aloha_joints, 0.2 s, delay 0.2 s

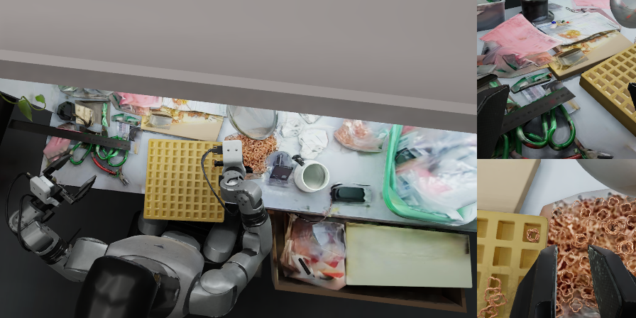R joints -36 -25 15 -10 90 76 -62, 321 -86 70, 58 19 -80, 33 -94 2, 21. L joints 23 21 72 -40 -23 46 -80, 163 275 174, 88 -38 -27, -39 -92 4, 82. Camera 248 -124 1011, 6 2 -100, 29 -96 0
[0.403, 0.359, 1.254, -0.702, -0.408, 0.811, -1.394, 1.00, -0.625, -0.430, 0.262, -0.166, 1.568, 1.335, -1.075, 0.26]

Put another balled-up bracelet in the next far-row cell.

[0.403, 0.359, 1.254, -0.702, -0.408, 0.811, -1.394, 1.00, -0.583, -0.565, 0.238, -0.181, 1.611, 1.269, -1.012, 0.26]
